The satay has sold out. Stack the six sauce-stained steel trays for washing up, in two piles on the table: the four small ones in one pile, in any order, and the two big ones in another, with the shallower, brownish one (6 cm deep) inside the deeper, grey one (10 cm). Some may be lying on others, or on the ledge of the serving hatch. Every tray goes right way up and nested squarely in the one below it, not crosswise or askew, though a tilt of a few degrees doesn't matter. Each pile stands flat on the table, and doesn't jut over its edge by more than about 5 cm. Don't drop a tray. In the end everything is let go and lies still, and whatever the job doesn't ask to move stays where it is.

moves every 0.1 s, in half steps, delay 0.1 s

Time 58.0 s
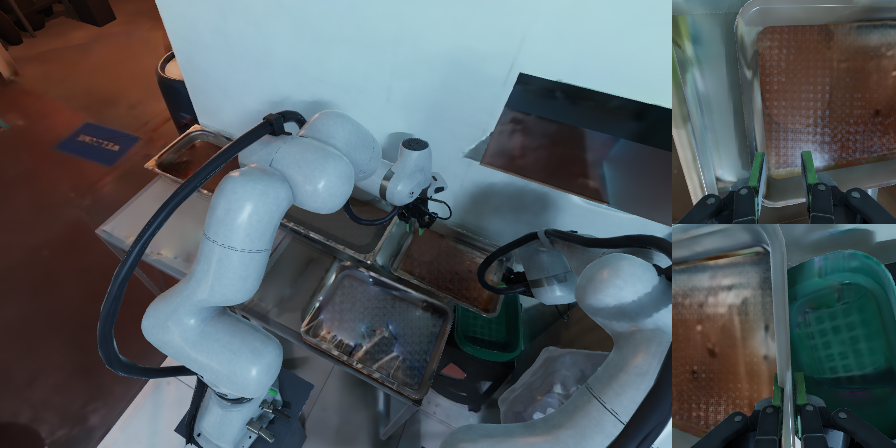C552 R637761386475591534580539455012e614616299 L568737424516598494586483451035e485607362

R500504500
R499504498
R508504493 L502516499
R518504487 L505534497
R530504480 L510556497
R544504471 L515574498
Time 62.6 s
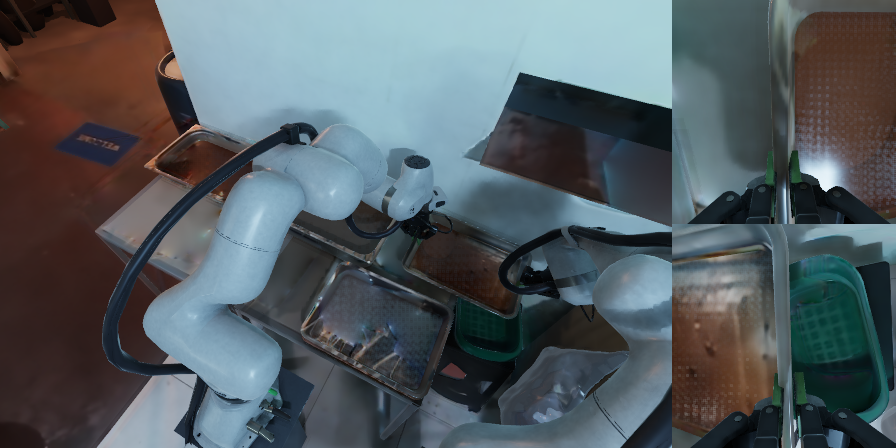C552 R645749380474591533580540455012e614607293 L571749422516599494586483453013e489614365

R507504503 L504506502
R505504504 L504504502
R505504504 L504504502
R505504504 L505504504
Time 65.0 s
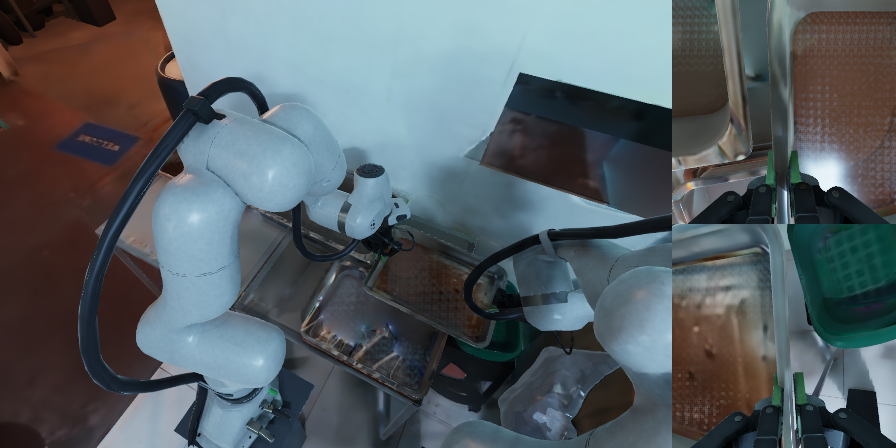C552 R610733352474591532580539454012e592582276 L535733393517598491587481454013e469584345

R423476450503494498490 L424480448506498499490
R421476450505496497490 L421480450509498499490
R418478449506496499490 L419480451509498499490
R423480453506496499490 L424480455510498501490
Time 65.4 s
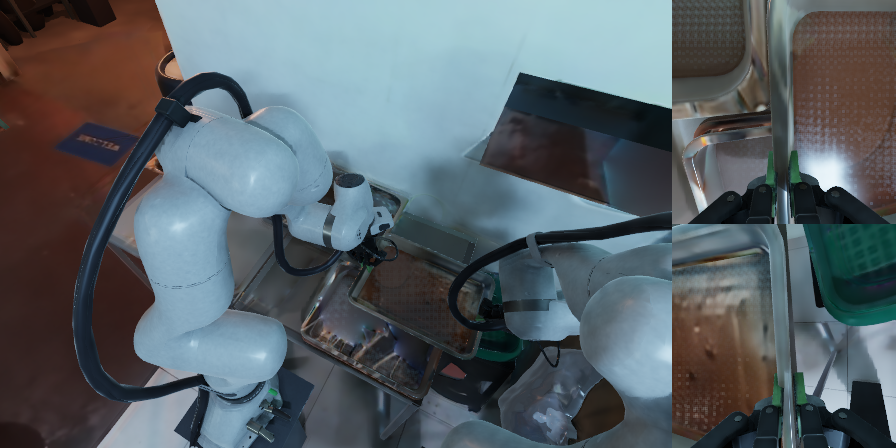C552 R597732344474591532580539454012e584578272 L522733383518598490587480455013e464579338

R419480455503494498490 L420480457510498501490
R416482457503494498490 L417480459510498501490
R419482462503494498490 L421480466512500500490
R420486464505494497490 L423484469513500502490
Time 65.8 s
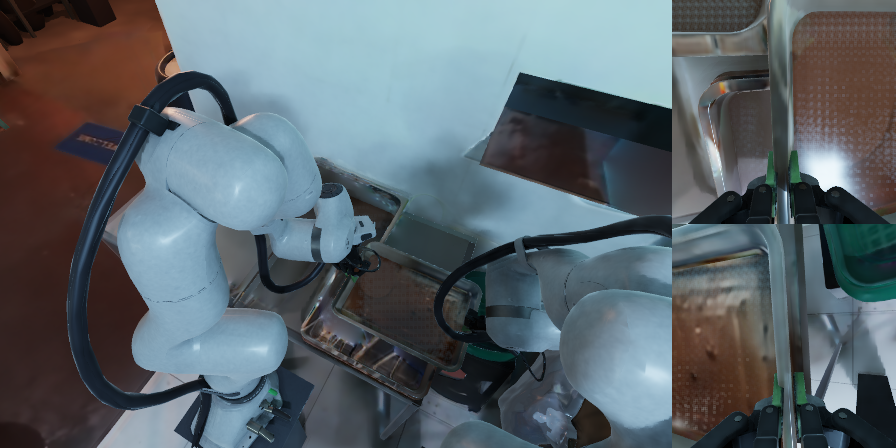C552 R587732338474591532580539454012e578576270 L512733377519598490587478456013e463577331

R425490468505494497490 L431486474513500502490
R434492472505494497490 L438488479511500503490
R443492478505494497490 L448490487511502503490
R457492486505496497490 L465488496511502503490
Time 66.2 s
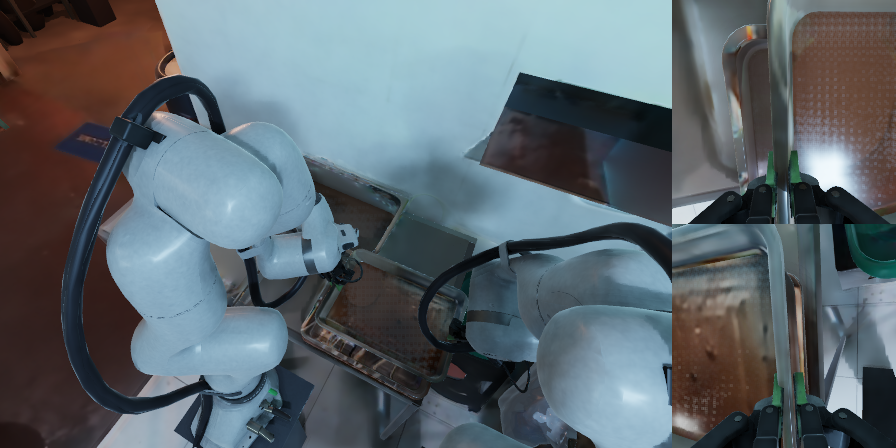C552 R577733332474591532580538455012e572575269 L501734370519598491587479456013e462574325

R467496492505496497490 L472492500511502503490
R474498495505496497490 L479496503511502503490
R477502497506494499490 L483498506511502503490
R478504499506494499490 L484500505511502503490
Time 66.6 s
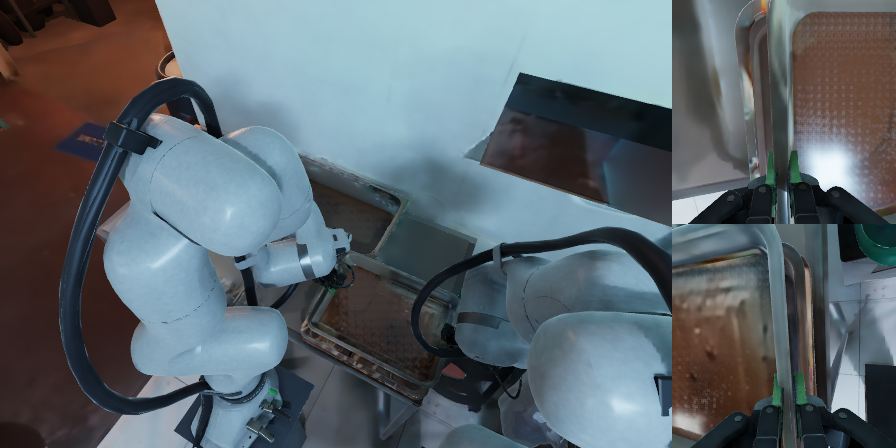C552 R574733330475591532581538455012e571575269 L498734369519598491587479456013e462574323

R478506499504494500490 L483502506509500504490
R477508500504494500490 L483502506508500502490
R477508500503494498490 L483504506508500502490
R481506504503494498490 L487502510508500502490
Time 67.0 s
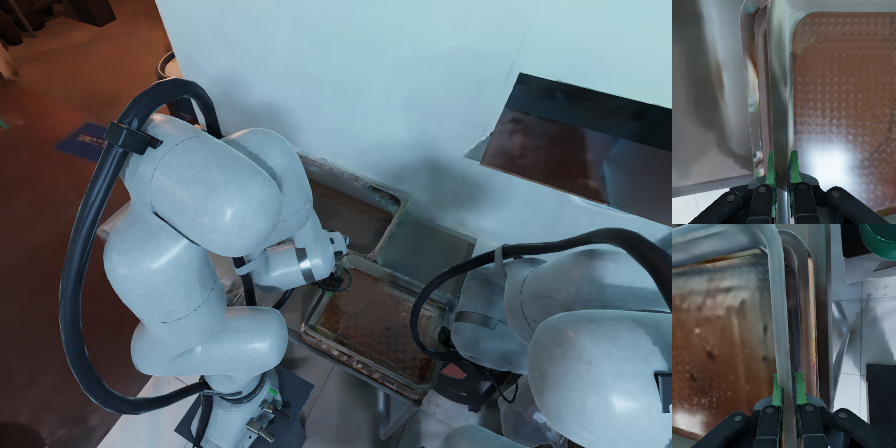C552 R572734329474591532581539455012e571575269 L496735367519598492587479456013e462574323

R487502505503494498490 L494500513508502502490
R492500510503496498490 L499498517508502502490
R493500511503496498490 L500496519508502502490
R493498511503496498490 L500496519508502502490
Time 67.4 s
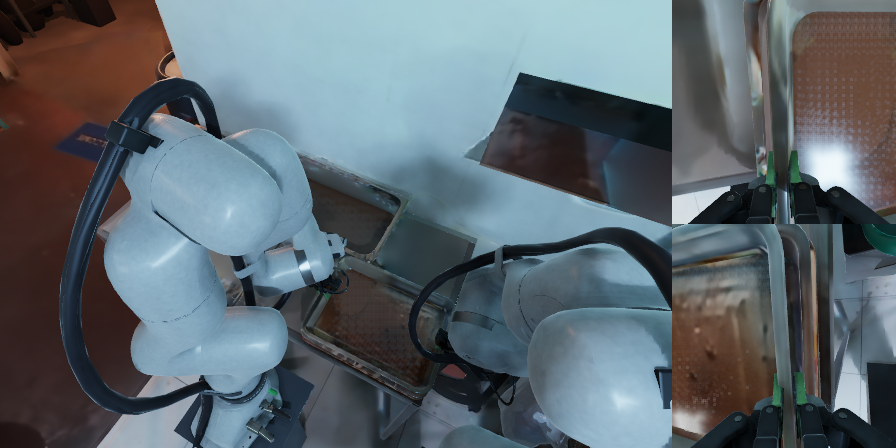C552 R571735328475591532581538455012e571575270 L495736366519598492587479456013e462574324

R493498511503496498490 L500496519508500502490
R495498510 L500496516508500502490
R495498508 L501498513
R496498505 L501498509
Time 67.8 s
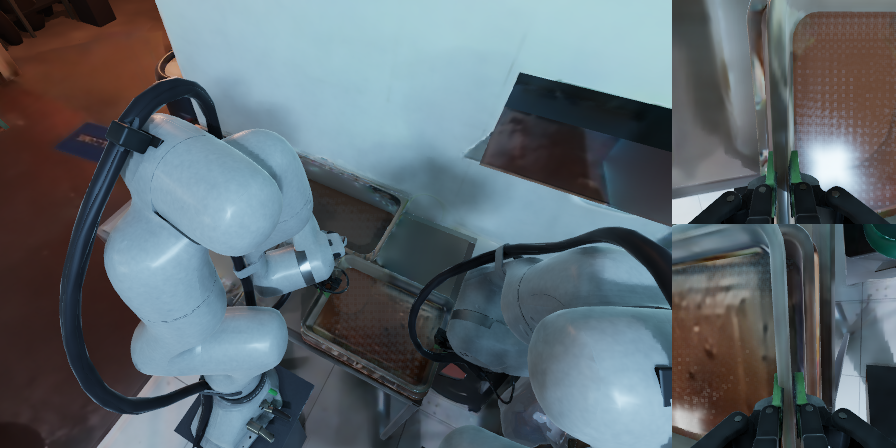C552 R571735329475591533582538457012e572575270 L495735368518598495587481455013e462574324

R497500502 L500500504
hold
hold
hold
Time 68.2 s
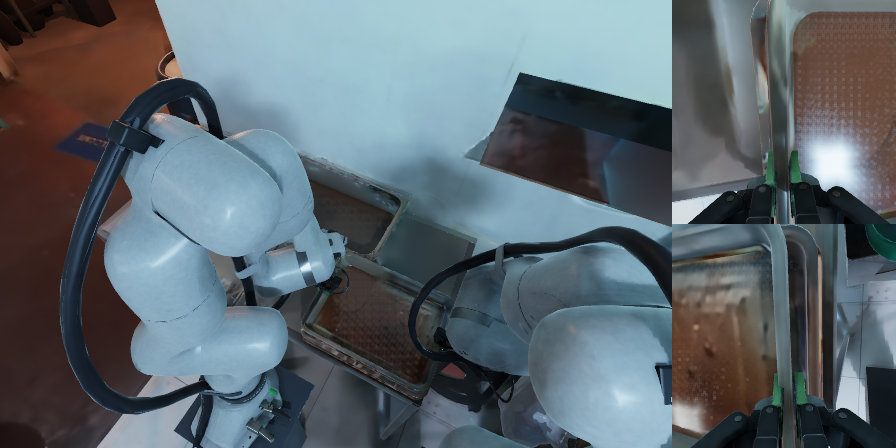C552 R570735329475591533582538457012e572575271 L495735369518598496587482455013e462574324

R496506493495500503490 L498510492494500501490
R492514486491500505490 L495518487490500503490
R493524488486500508490 L496528489483500506490
R495534491481500511490 L497536490477500509490
R499532498480500510490 L500534493479498508490
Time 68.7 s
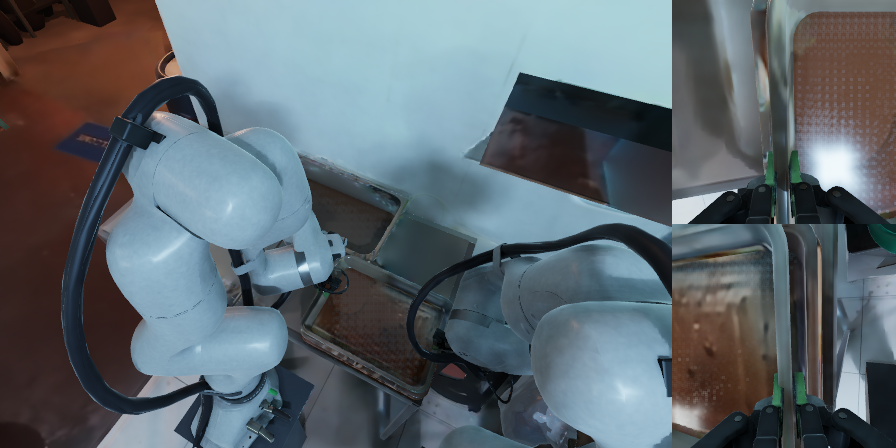C552 R569737328472592528581538456012e575577273 L494738368515598490587482455013e462576329

R505530501484502508490 L504530495481498507490
R508520502491504505490 L509518495489496504490
R510512501496504505490 L510508497492498502490
R515506510 L514502503
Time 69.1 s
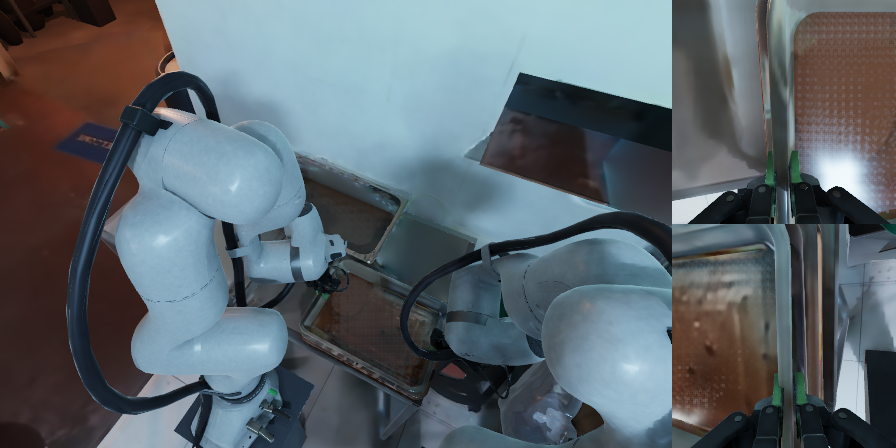C552 R569740329471593524581537455012e578578276 L494742368514598486588481456013e461577335

R518504517 L517498513
R516504516 L516500511
R513504513501504502490 L512500509498498501490
R510508508503504501490 L510504505500498500490
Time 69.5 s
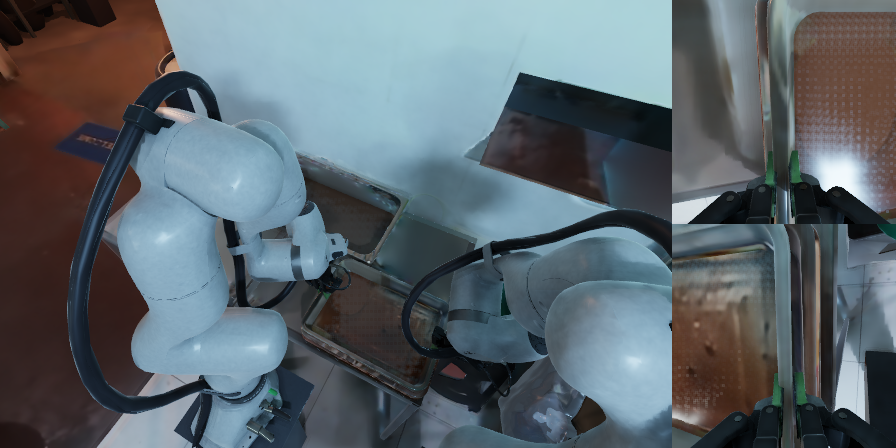C552 R570740330471593524581537455012e579579277 L495742370514598487588482456013e461578336

R509510507506504499490 L509508504503498498490
R508512505508502498490 L508510502505498497490
R508512505508502498490 L507510500505498497490
R506510506 L504508500
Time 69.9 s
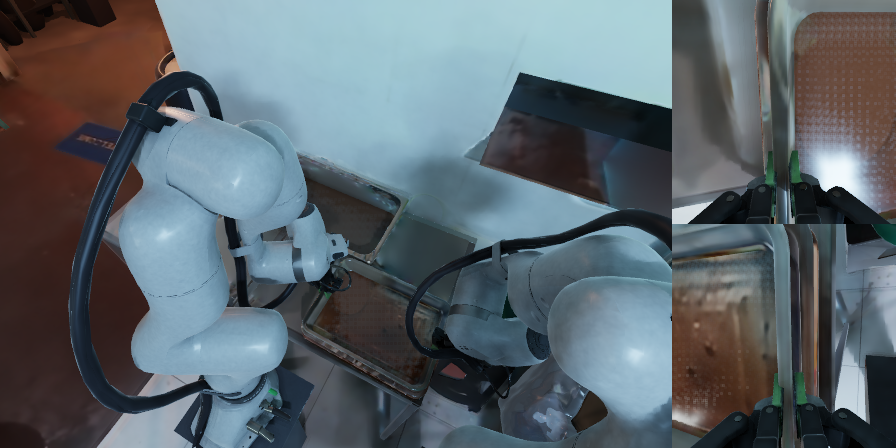C552 R570742330472592527581538455012e581580279 L496743370515598490588482455013e460578337

R504506507 L504504500
R504504507502502499518 L504502500499498498517
R504504507500502500518 L504502500499498498517
R504504507501502502518 L504502500499498498517
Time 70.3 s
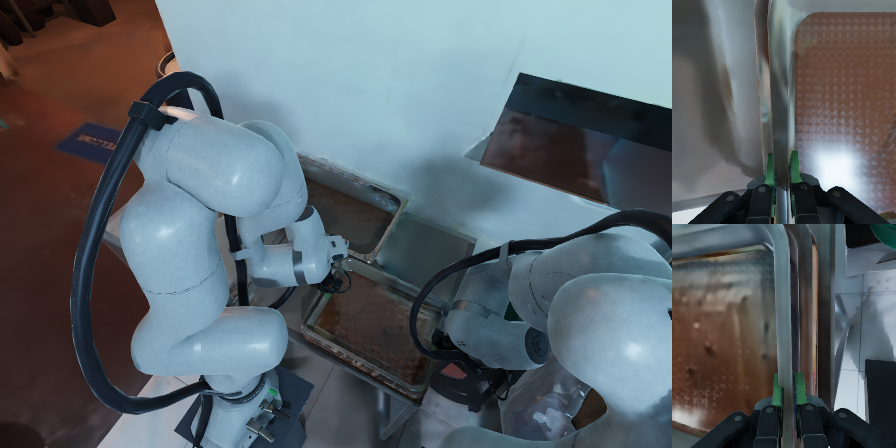C552 R570741331473592529582538456025e581580279 L496743371515598492588483456025e460579338

R500500500500500500510 L500500500500500500509
R500500500 L500500500
hold
R500502496
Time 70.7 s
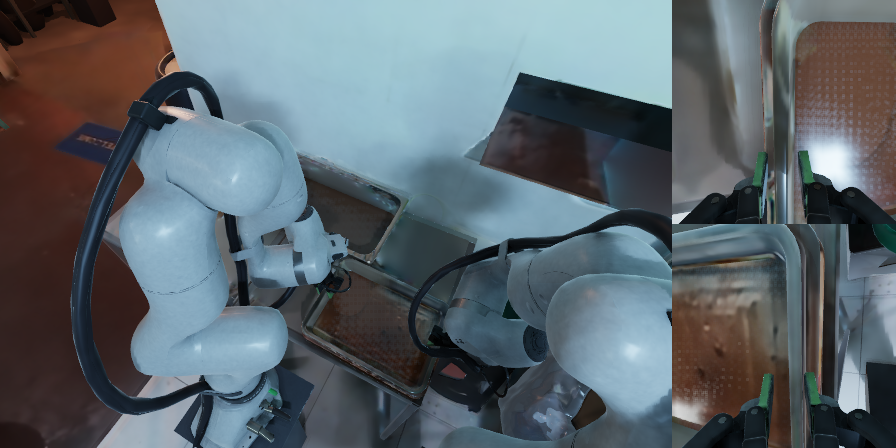C552 R570741332473592529582538457030e580580279 L496743371515599492588483456030e460579338

R501502495
R501502495
R501502495
R501502495
R501502495
R501502495
R501502495 L500500496
R500502496 L501500495
R500502496
R500502496
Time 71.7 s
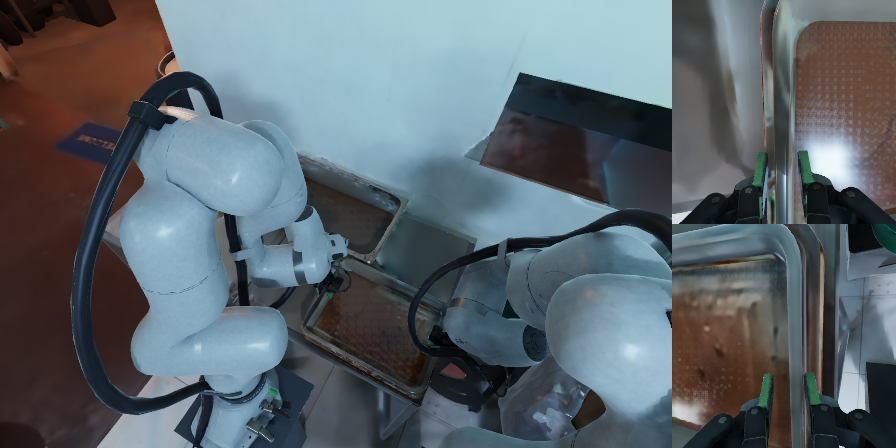C552 R570741332473592529582538456030e580580279 L496743371515599492588483456030e460579338

R500502496
hold
R520480498 L503472505497500499500
R537460496498502501500 L504446511495500499500
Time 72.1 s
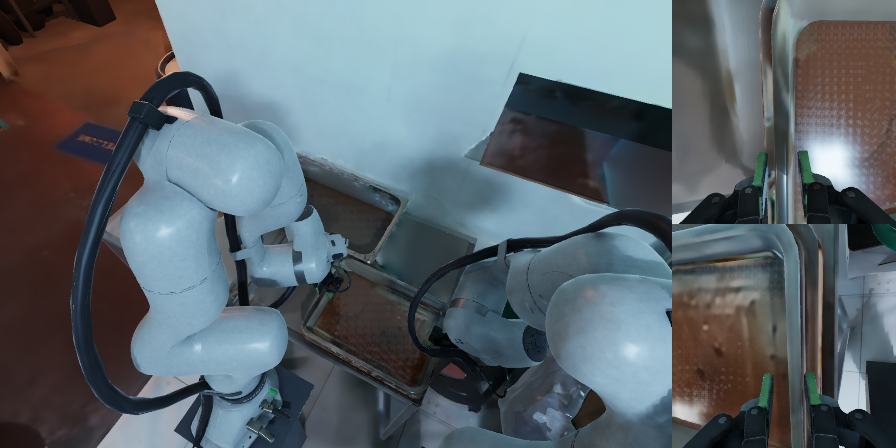C552 R571741331473592528581537455030e579579277 L496742371516598490588481456030e460578335

R555424502 L502408531
R561392505 L494378552
R563384497 L468388568505490501500
R565386484 L446408572507484503500
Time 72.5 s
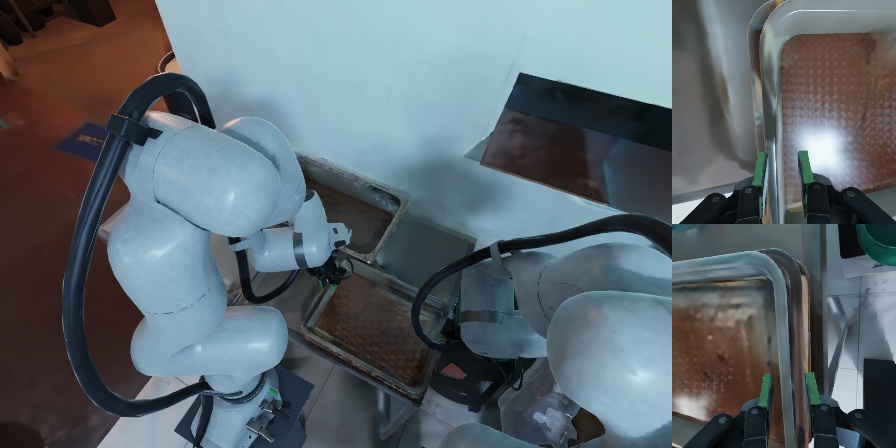C552 R580730334472592528581538455030e572575267 L497729377518598488587479456030e460574324

R564400475 L431436567505478504500
R568416469 L419468563501474502500
R572428468 L416490562500470500500
R574438467 L416502562499468498500
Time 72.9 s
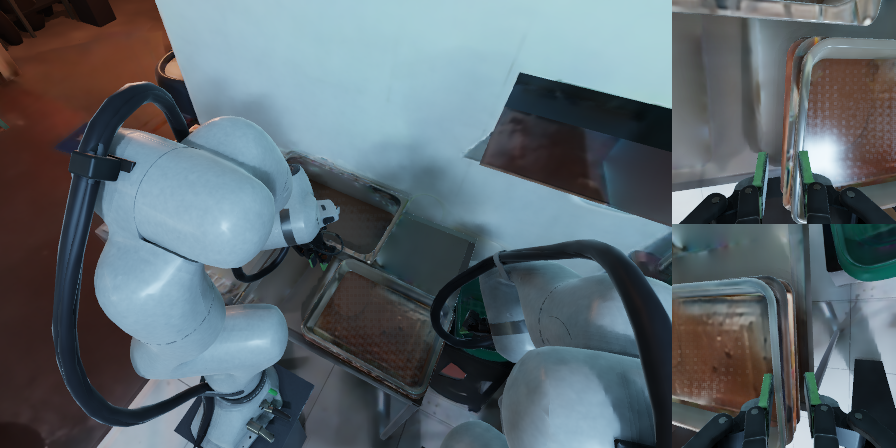C552 R591719331474592528581537454030e560572256 L486723386518598491591480465030e458572317

R555452474 L437506547499476498500
R554454477 L439510550499476498500
R555452479 L439512553499474498500
R563446481 L428514562499472498500
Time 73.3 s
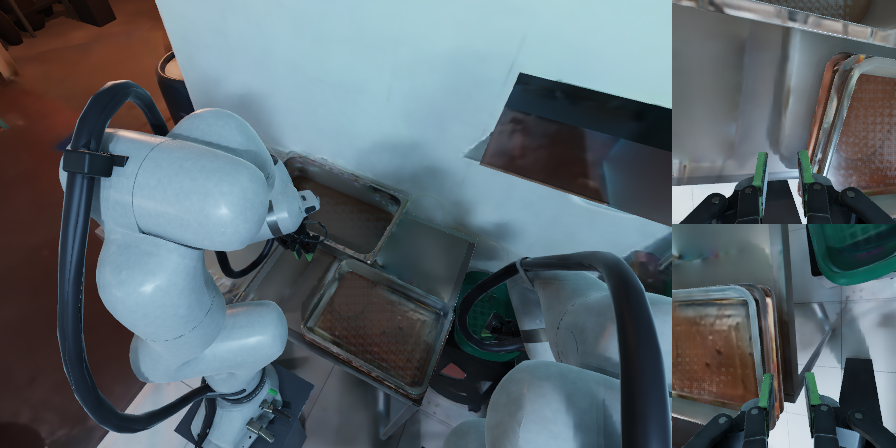C552 R600714327474593527581536454030e557572252 L477723393520598493594479475030e455573321

R551452488 L440514552499476498500
R544456492 L438516556499474498500
R536462494 L437516559499472498500
R536462494 L427516565499470498500
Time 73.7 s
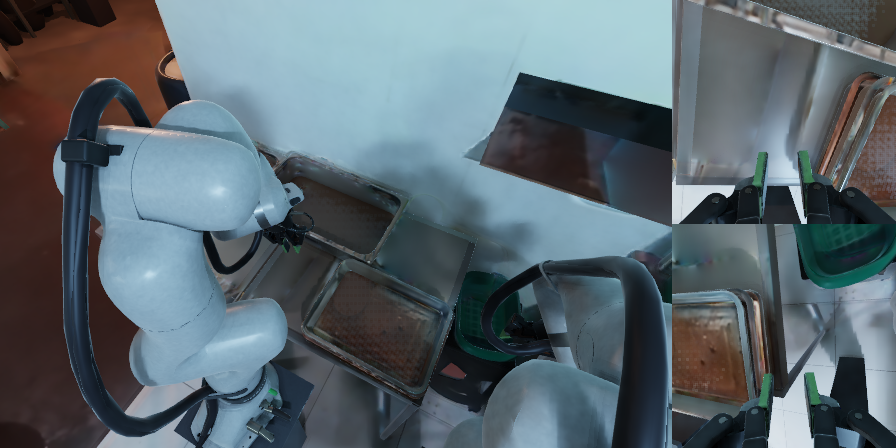C552 R608709325474593528581536454030e556571251 L467724400521598495596478485030e452574326

R528466497 L440516555499476498500
R518472499 L438518556499474498500
R507480500 L435518558499472498500
R501484502 L426518563501470497500
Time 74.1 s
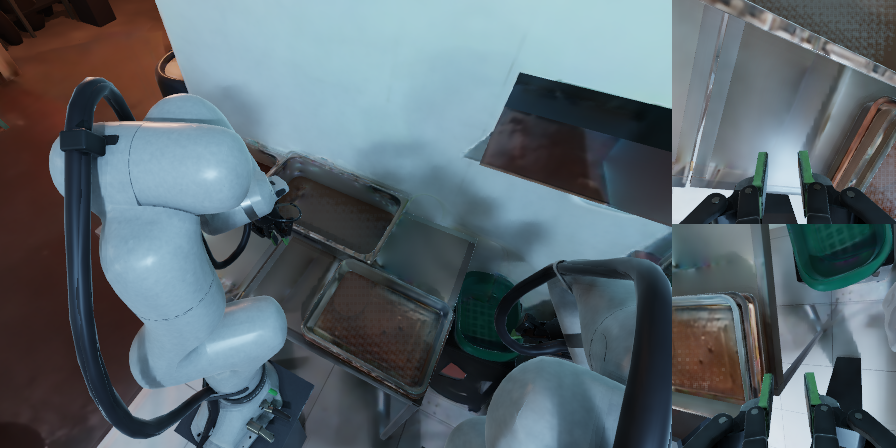C552 R611708325474592528581537454030e556571250 L459725406522597497597477494030e448575330

R499484503 L439516553501474497500
R499484503 L435518555501474497505
R501486502 L433518556499472498505
R503490501 L424518564499470498500
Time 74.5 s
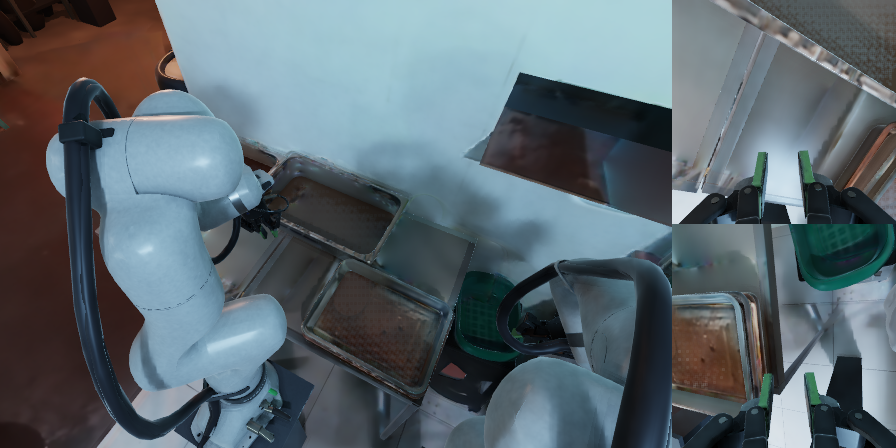C552 R610706325473592528581537455030e555571250 L450726413524597500597476504035e444577335

R502494499 L438516551499476498500
L436518553498474497500
L432520555498472497500
L423520562498470497500
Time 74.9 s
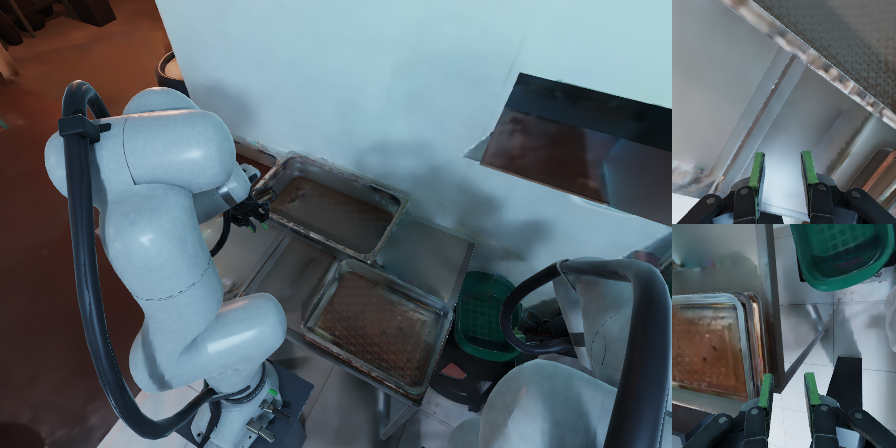C552 R611705325473592528581538455030e555572250 L440727422524597503596475516035e440580340

L438518551498476497500
L434520554498474497500
L432520555500472496500
L422520561501470497500
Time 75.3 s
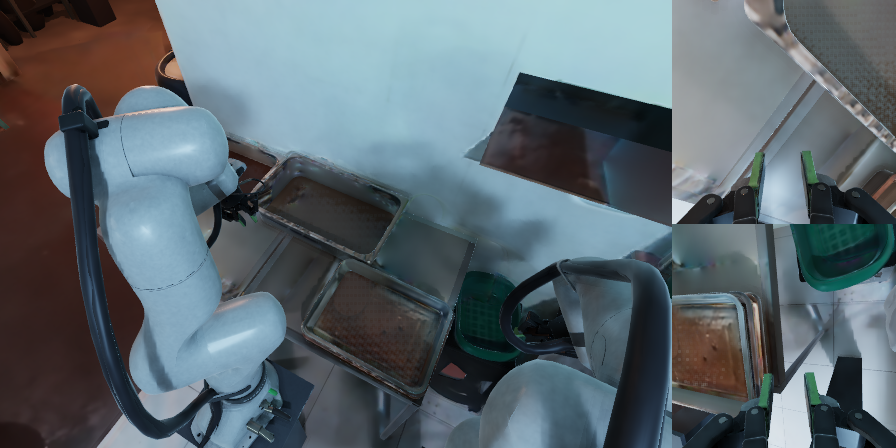C552 R611705325473592528581538455030e555572250 L431727428525597506594475525035e436582344

L437518550501474497500
L435520551500474496500
L432520555500472496500
L423520562500468496500
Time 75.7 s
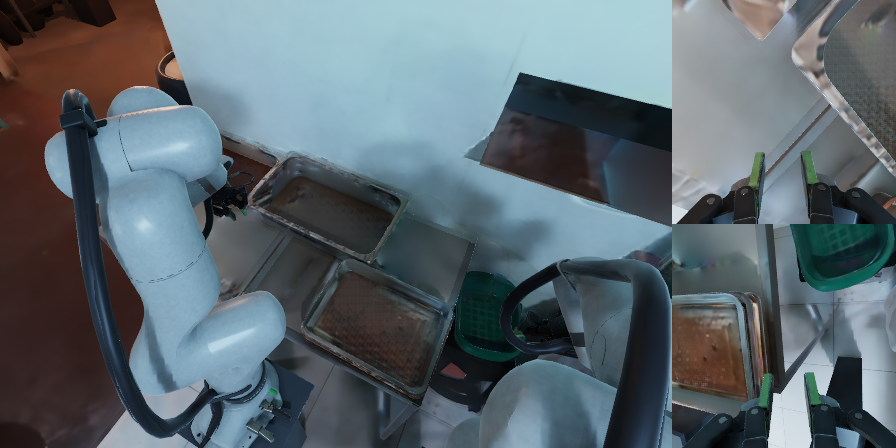C552 R611705325473592528581538455030e554572250 L421728436524597509590474535035e432586349

Re496502509 L438520551500474496500
Re496502509 L434522554500472496500
L431522556500472496500
R498500504 L423522562500468496500
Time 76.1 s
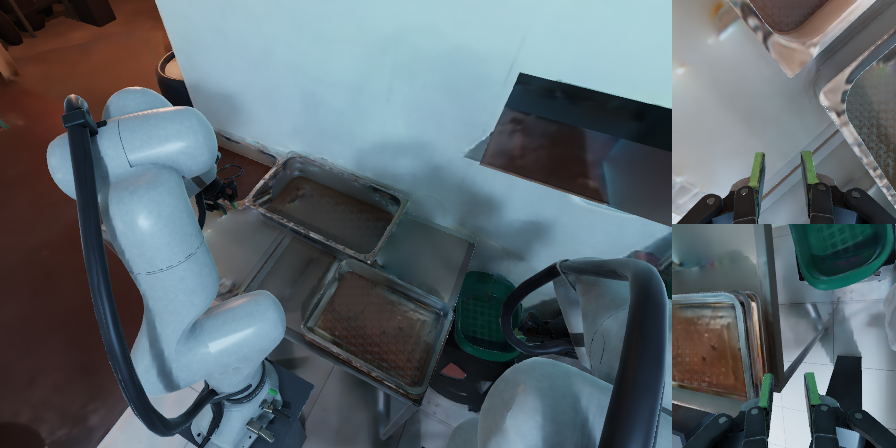C552 R611706324473592527581537454030e554572250 L413729442524596512586473543035e429589352

R497498507 L438522551500474496500
R499498505 L434524554501472495500
R499498505 L431524556501470495500
R500498504 L420524562501468495500
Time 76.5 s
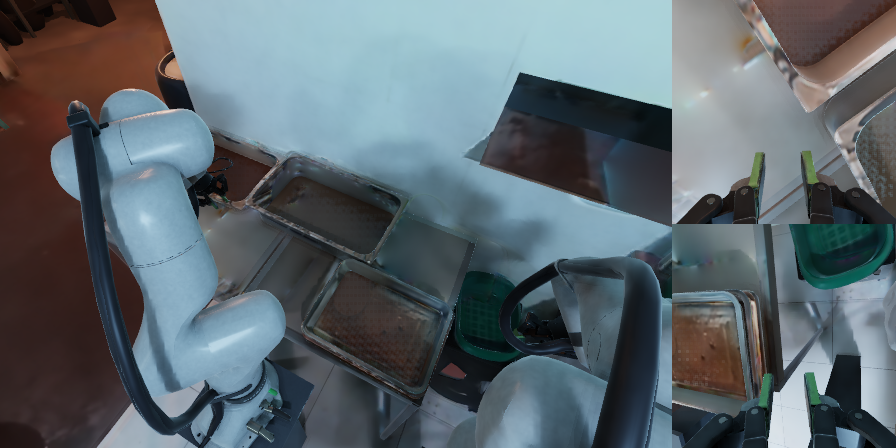C552 R611706325473592527581537454030e554572251 L403730449523596515581473552035e426594356

R499498503 L435522551501472495500
L432524555503472493505
L431524556503470493505
L422524564502468492500
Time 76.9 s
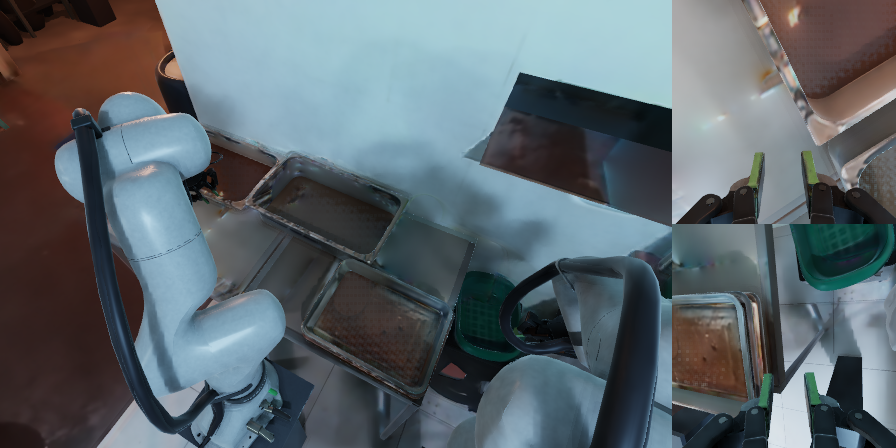C552 R610706325473592528581538455030e554572251 L394731456521596517575472560040e423599360

L436524553502472492500
L433526556503472493500
L430526558503468493500
L423526565505466492500
